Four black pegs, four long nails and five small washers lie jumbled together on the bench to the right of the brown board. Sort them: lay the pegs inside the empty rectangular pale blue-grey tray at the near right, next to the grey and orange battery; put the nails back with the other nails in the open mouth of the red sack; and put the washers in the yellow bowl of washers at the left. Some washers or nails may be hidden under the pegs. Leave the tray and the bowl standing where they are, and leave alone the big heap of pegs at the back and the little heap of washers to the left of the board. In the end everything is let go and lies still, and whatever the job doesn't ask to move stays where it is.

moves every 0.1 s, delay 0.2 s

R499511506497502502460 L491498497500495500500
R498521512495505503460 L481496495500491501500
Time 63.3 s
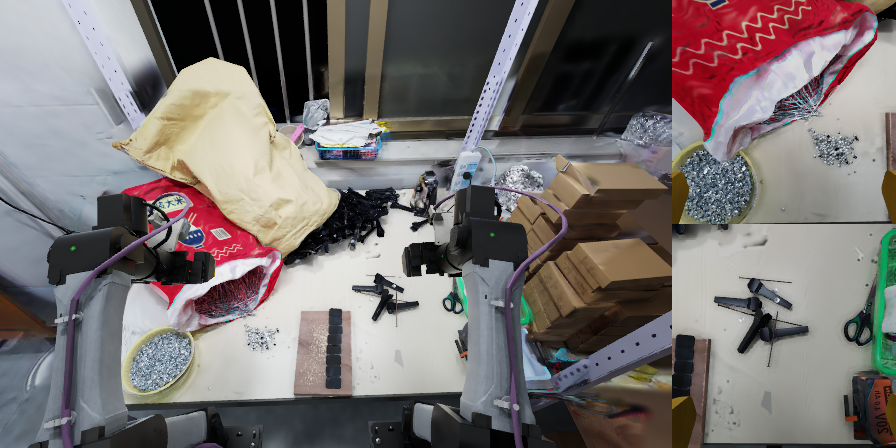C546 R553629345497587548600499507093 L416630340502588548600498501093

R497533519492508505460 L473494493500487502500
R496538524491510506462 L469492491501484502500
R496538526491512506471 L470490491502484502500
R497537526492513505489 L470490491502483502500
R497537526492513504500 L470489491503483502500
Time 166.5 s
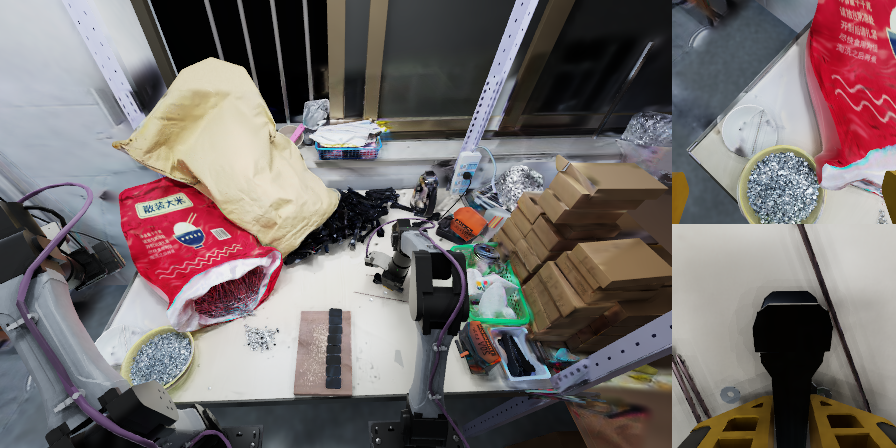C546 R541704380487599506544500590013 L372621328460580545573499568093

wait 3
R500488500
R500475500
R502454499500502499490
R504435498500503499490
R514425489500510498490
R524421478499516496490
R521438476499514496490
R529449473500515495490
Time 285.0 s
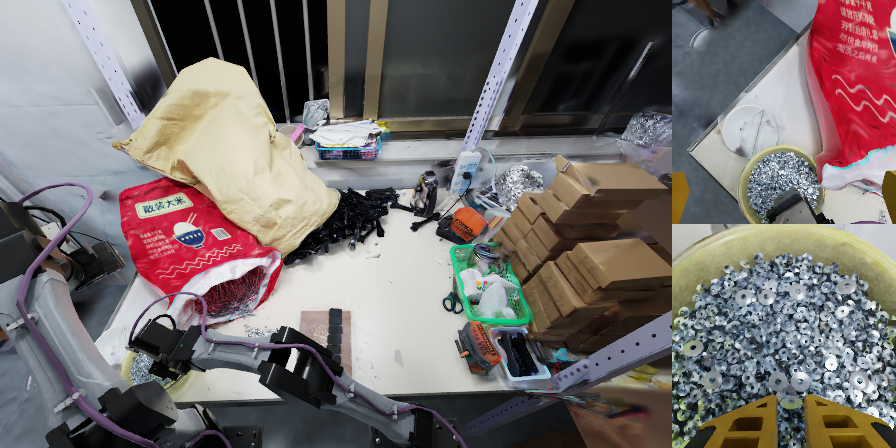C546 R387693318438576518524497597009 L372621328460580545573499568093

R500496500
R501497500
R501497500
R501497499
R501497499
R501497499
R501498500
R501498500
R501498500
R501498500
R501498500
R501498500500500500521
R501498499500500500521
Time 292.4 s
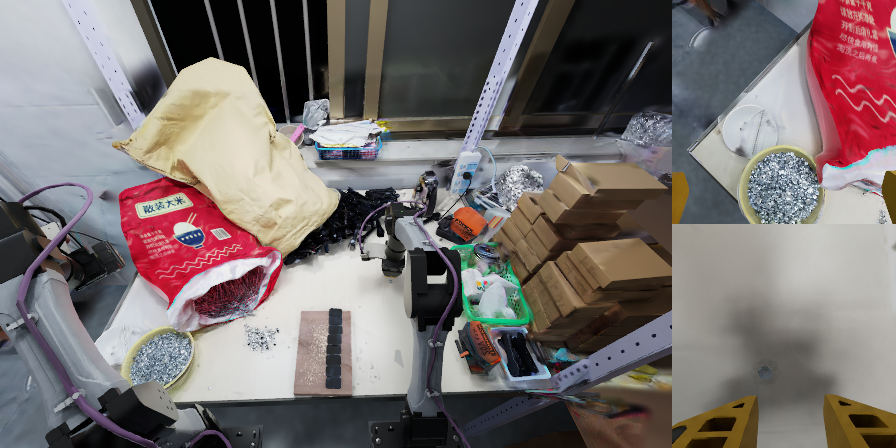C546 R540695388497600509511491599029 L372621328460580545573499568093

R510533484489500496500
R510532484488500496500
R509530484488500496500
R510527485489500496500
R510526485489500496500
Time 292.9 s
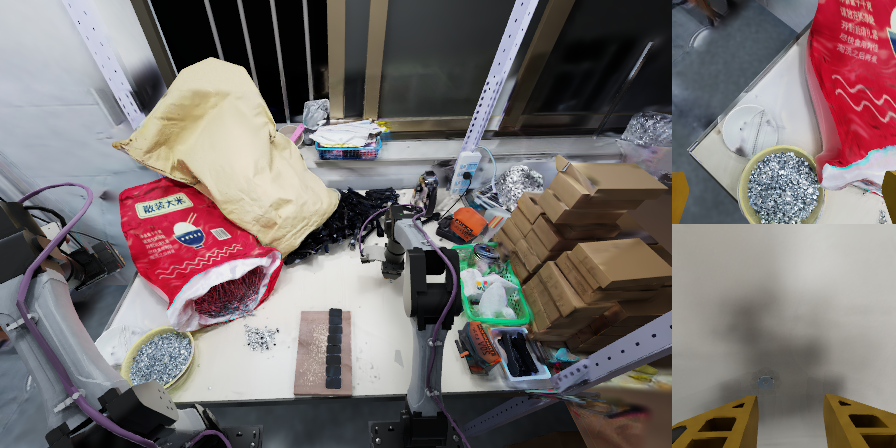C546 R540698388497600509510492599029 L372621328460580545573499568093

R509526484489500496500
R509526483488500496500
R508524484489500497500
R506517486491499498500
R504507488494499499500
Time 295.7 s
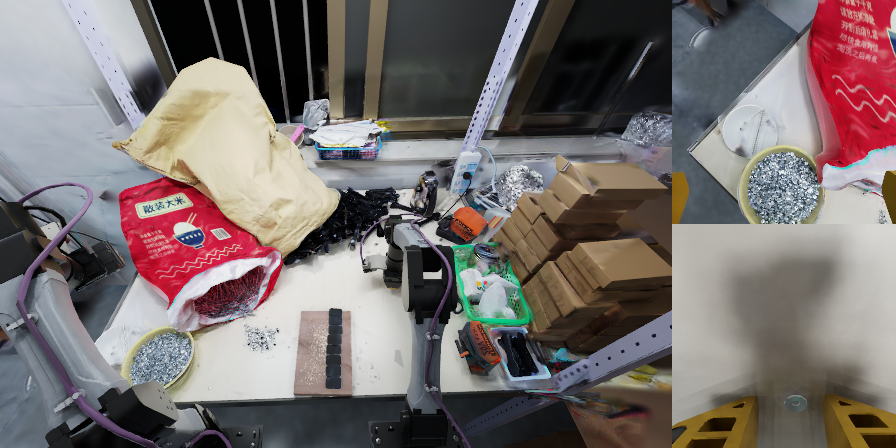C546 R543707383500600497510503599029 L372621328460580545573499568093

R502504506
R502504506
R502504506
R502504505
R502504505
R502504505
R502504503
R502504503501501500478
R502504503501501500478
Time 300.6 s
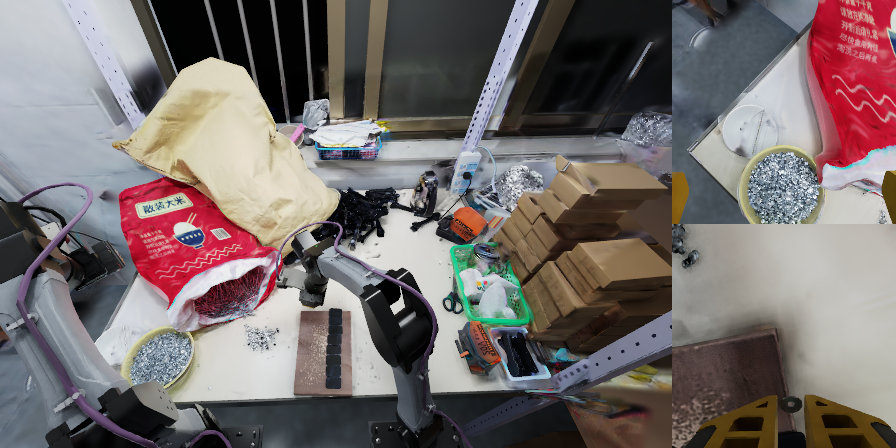C546 R476689356474597505514498599009 L372621328460580545573499568093

R451472475502504514500
R451472475502504514500
R450473477502504514500
R449473478502504514500
R448474480503504514500
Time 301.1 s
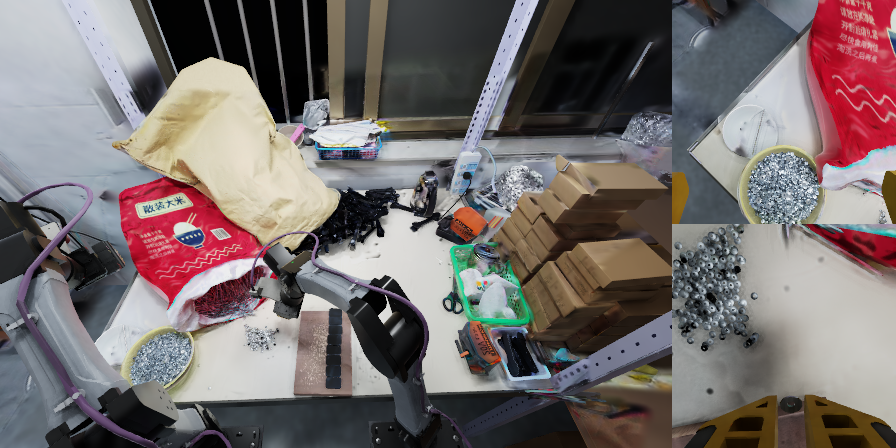C546 R459688347467594507516498599009 L372621328460580545573499568093

R447476482503504514500
R447479483503504513500
R447479484503505512500
R448478484503505512500
R448477484503505512500
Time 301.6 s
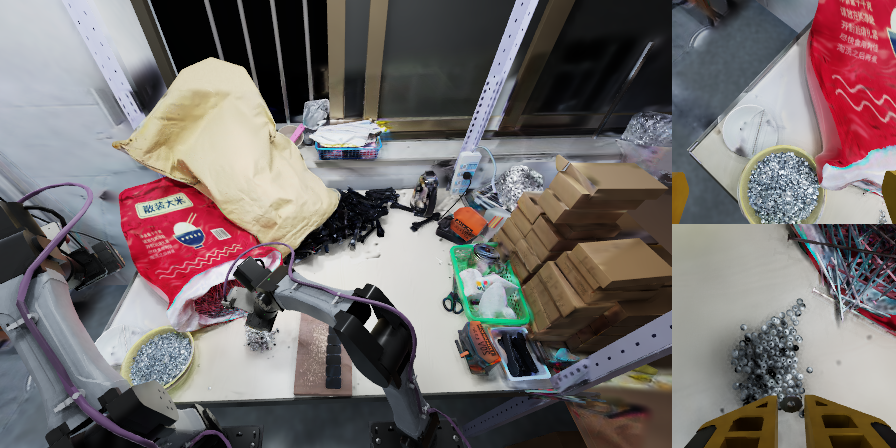C546 R442686339458591508517499599009 L372621328460580545573499568093

R449477484503505513500
R449477484503504513500
R449477483503504513500
R448475482503504513500
R448474482503504513500
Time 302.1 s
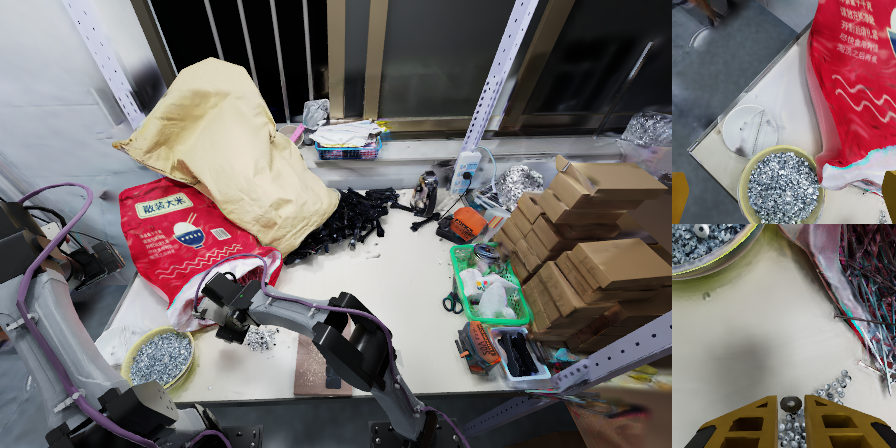C546 R425686332452587510518499598009 L372621328460580545573499568093

R448475481503504513500
R448475482503505513500
R449476481503505512500
R451483481502504512500
R455489483502504511500
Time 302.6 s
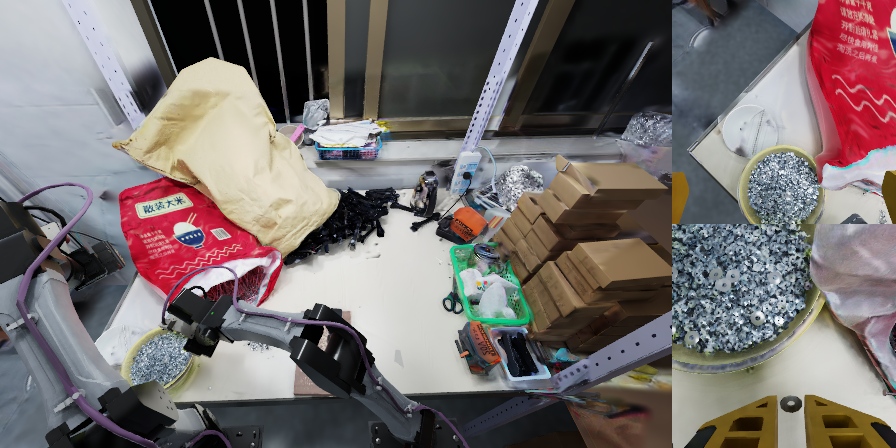C546 R409685326446583512519499598009 L372621328460580545573499568093

R461493485502504510500
R467491489502504510500
R473489491502503509500
R476486493502503509500
R477484494502502509500
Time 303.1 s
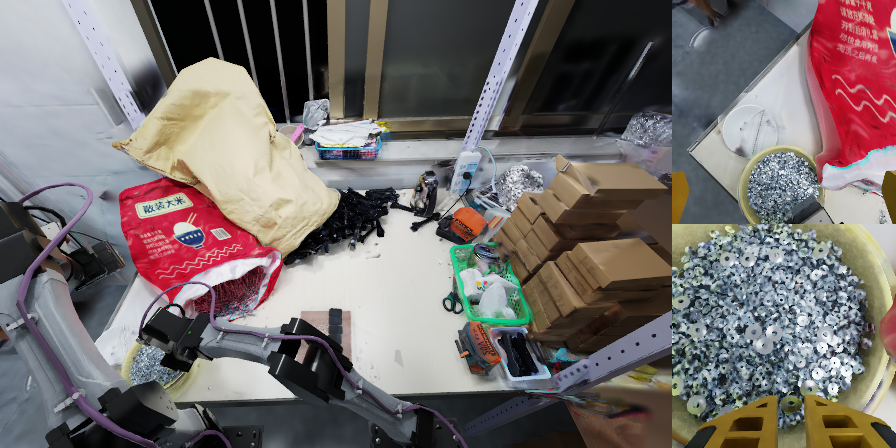C546 R395691320443581514521498598009 L372621328460580545573499568093

R480484494502502509500
R482484494502502509500
R483483494501502509500
R483484494501502508500
R484486494501501508500
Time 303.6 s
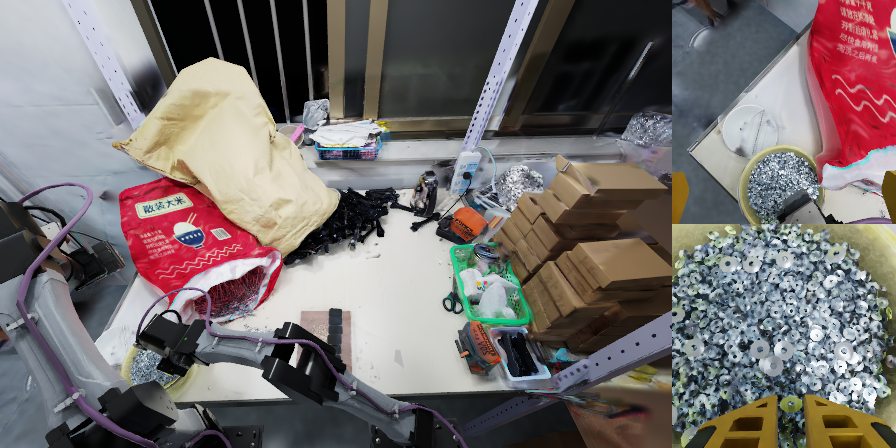C546 R392695319442580515522498598009 L372621328460580545573499568093

R485485494501501507500
R486483493502501507500
R487484493501501507500
R488484493501501506500
R489484493501501506500
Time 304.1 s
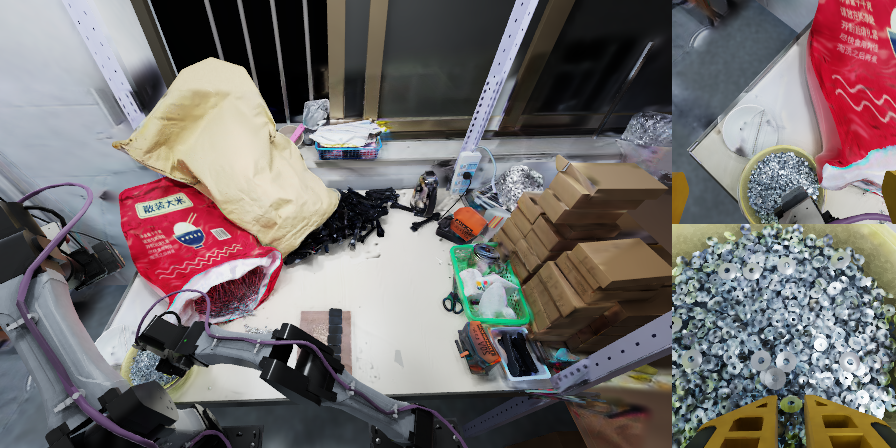C546 R390696319441579515523498597009 L372621328460580545573499568093

R489484493501501506500
R489484493501501506500
R489484493501501506500
R490485494501501506500
R492486498501501505500
R495487502501501504500
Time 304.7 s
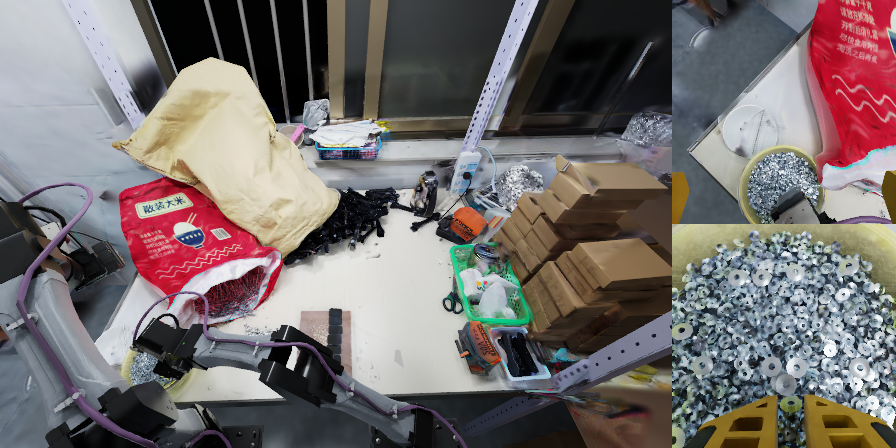C546 R389695318440578516523498597009 L372621328460580545573499568093

R497489504
R499491503
R500493502
R500495501
R500495500
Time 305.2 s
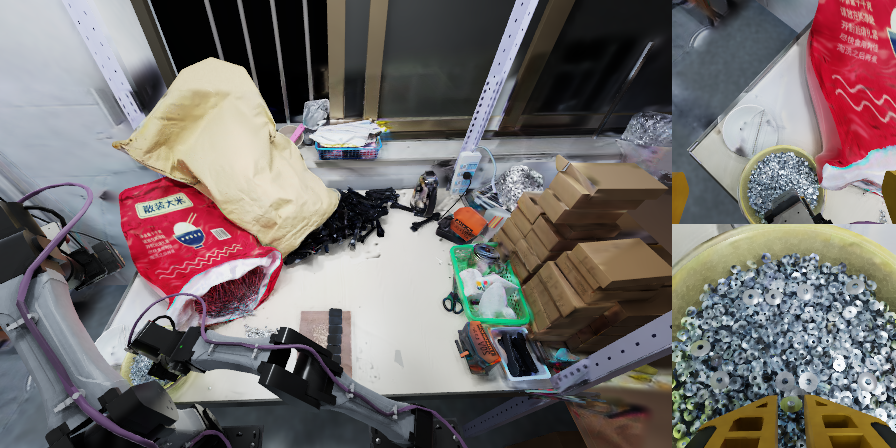C546 R387694317438576517523498597009 L372621328460580545573499568093

R500495500
R501495500
R501495500
R500495500
R500496499
R500496500
R500496500
R501496500
R500496499
R500496499
R500496500
R501496500
R501497500500500500526
R501497499500500500526
R501500500500500499516
R501503500
R501504500
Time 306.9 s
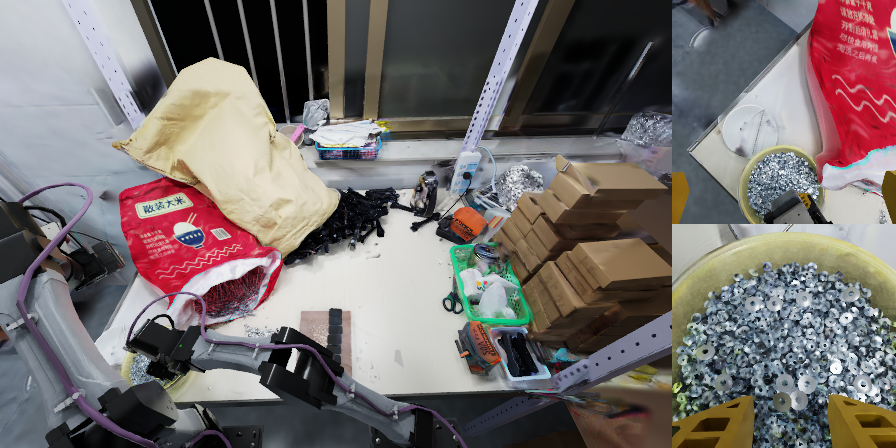C546 R387692317437575517523498597033 L372621328460580545573499568093

R501504500
R507493502
R513482504
R527467508500500499507
R538455513500499500507
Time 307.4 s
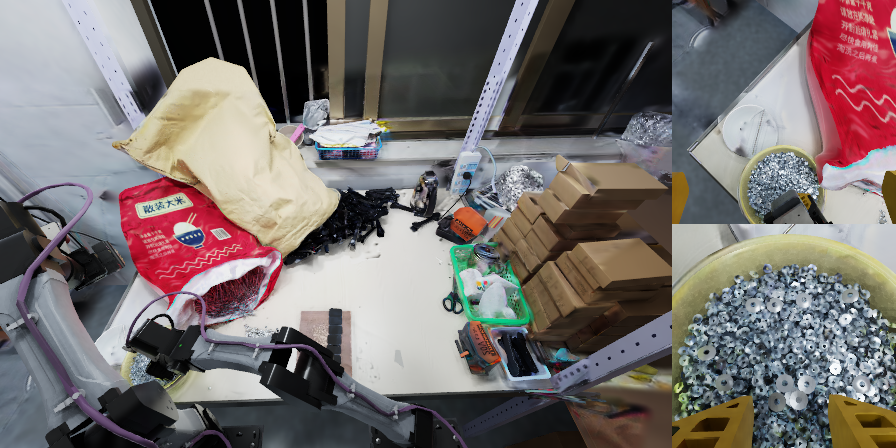C546 R387691317437576517523498597034 L372621328460580545573499568093

R546462517
R545474519
R543491515498498496500
R541502509497497495500
R537505505496496495500
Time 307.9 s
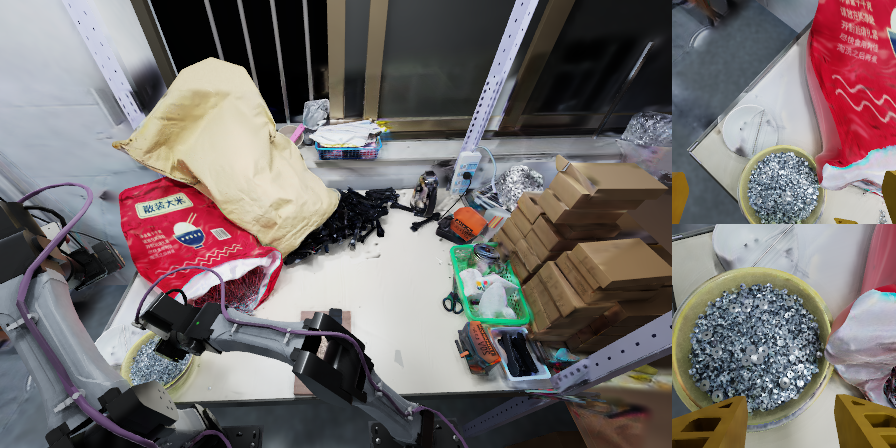C546 R400670323434572521527496596040 L372621328460580545573499568093

R534504503496496496500
R528501503497496497500
R520505499497496497500
R517508498496495497500
R516512497496496496500
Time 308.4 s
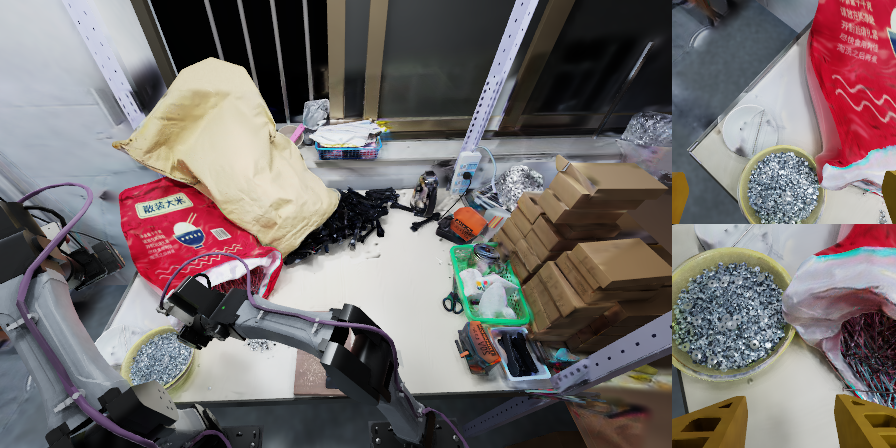C546 R413665328436573522527495596040 L372621328460580545573499568093

R517513497496496496500
R516511498496496496500
R515509498496496497500
R514509498496497497500
R515510497496497497500
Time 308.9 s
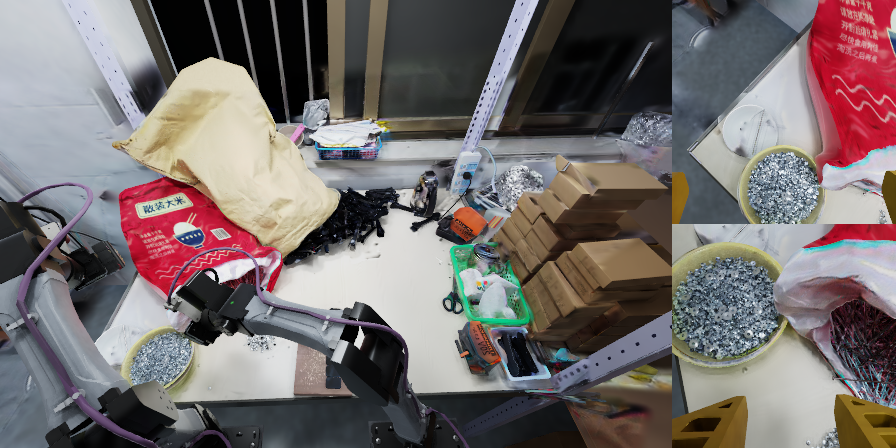C546 R416664329436574521526495596040 L372621328460580545573499568093

R514512496496497497500
R511513495496496497500
R508514495496496497500
R506514495496497497500
R506515495496497497500
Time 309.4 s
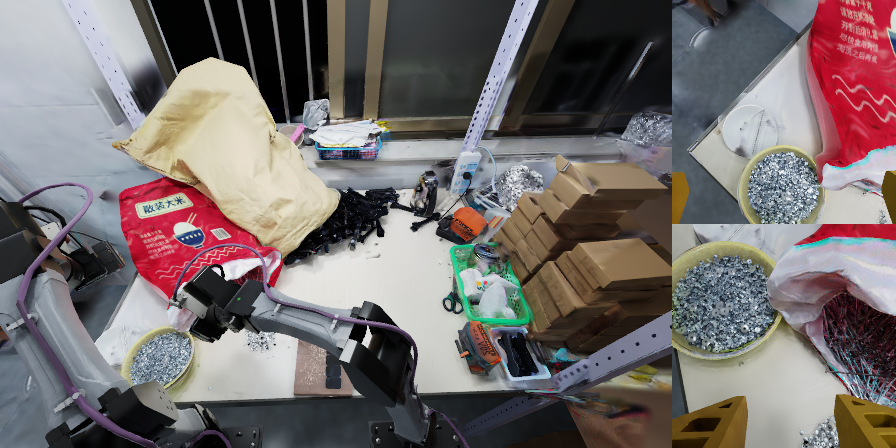C546 R419662330435573521526496596040 L372621328460580545573499568093

R506515495496497497500
R505513496497497497500
R503507497498498498500
R501503498
R500503499
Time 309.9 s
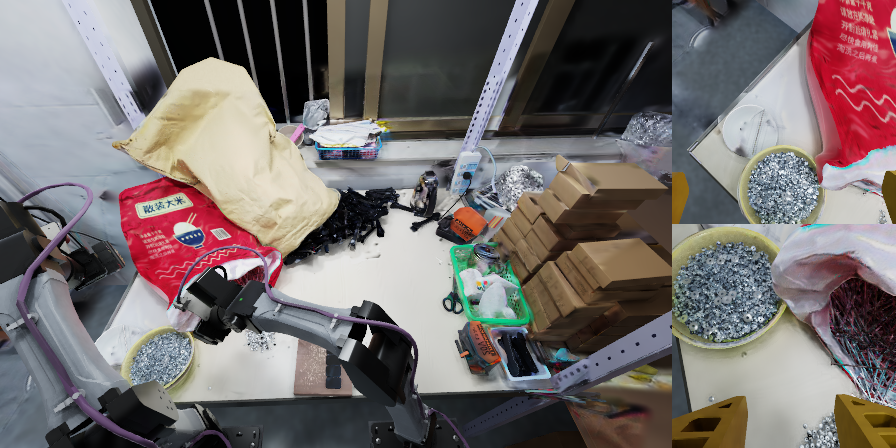C546 R421665329437575518524498597040 L372621328460580545573499568093

R500502500
hold
hold
hold
hold
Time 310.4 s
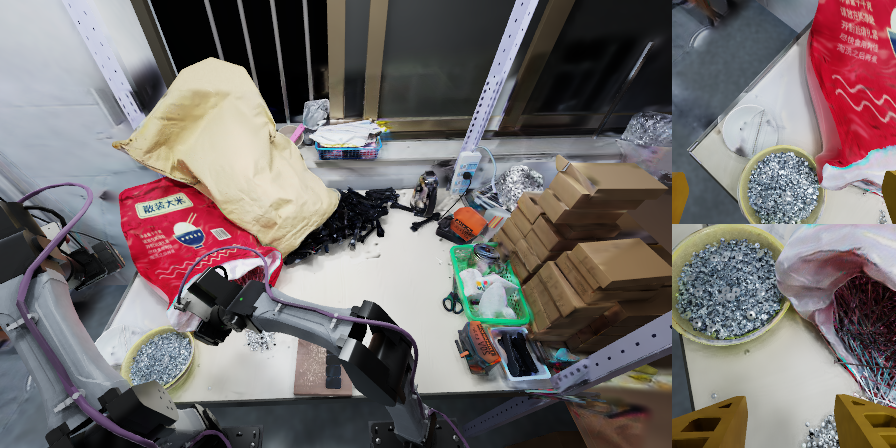C546 R421665328437576516523498597040 L372621328460580545573499568093

hold
hold
hold
hold
hold
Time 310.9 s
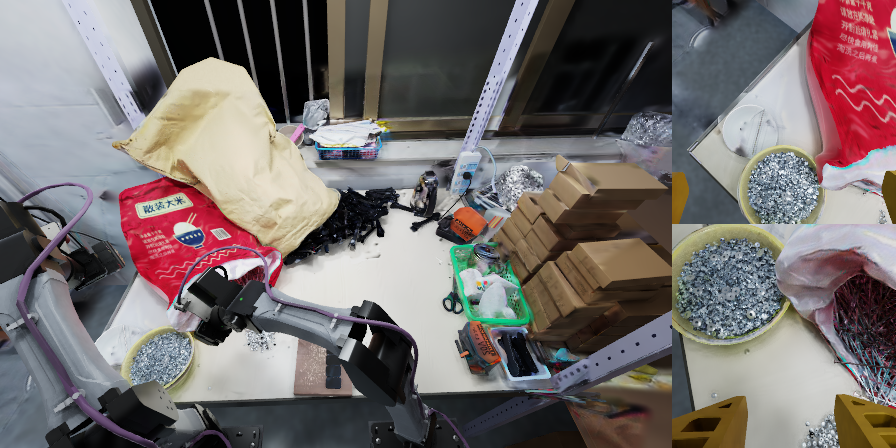C546 R421665328437576516523498597040 L372621328460580545573499568093

hold
hold
hold
hold
hold
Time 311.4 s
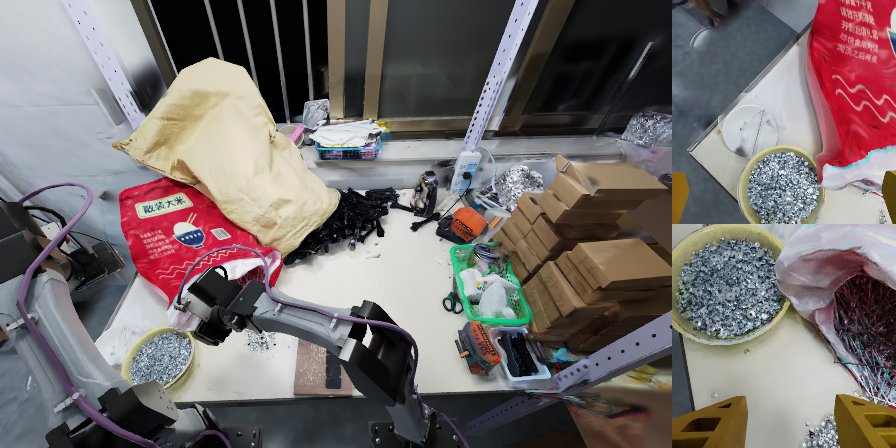C546 R421665328437576516523498597040 L372621328460580545573499568093

done
